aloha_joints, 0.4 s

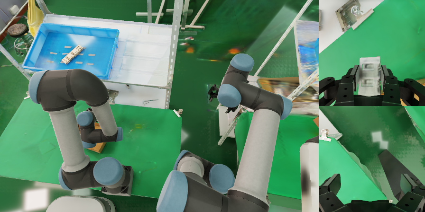R joints -203 -118 117 -88 -91 18, 319 -245 557, -2 -1 -100, -66 -75 3, 85. L joints -171 -54 151 -218 -90 48, 392 451 221, 52 9 -85, -52 -76 -39, 31. Camera -158 37 1311, 51 1 -86, 6 -100 3
[-2.981, -0.948, 2.629, -3.801, -1.565, 0.841, 0.36, -3.541, -2.054, 2.039, -1.543, -1.589, 0.320, 1.00]

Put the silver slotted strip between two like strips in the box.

[-2.903, -1.047, 2.781, -3.787, -1.546, 0.813, 0.00, -3.541, -2.054, 2.039, -1.543, -1.589, 0.320, 1.00]
